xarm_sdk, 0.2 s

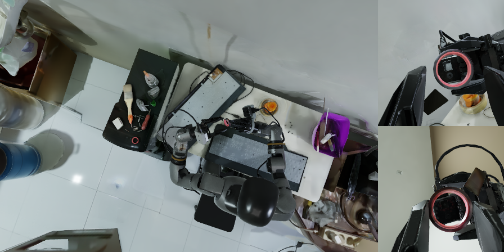R 251 150 239, -20 89 41, -9 40 -91, 33. L 234 172 244, 58 -79 19, -67 -60 -45, 44. Camera 75 248 1243, 10 5 -99, 35 -94 -1
right.set_servo_cartesian([251.4, 150.0, 239.1, -65.9, 0.2, 12.7])
right.set_gripper_position(343)
left.set_servo_cartesian([233.5, 171.8, 244.1, -66.7, -60.9, -164.5])
left.set_gripper_position(455)

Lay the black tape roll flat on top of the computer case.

right.set_servo_cartesian([251.2, 150.1, 239.0, -65.9, 0.2, 12.7])
right.set_gripper_position(0)
left.set_servo_cartesian([237.7, 166.2, 244.9, -66.6, -61.2, -164.4])
left.set_gripper_position(463)
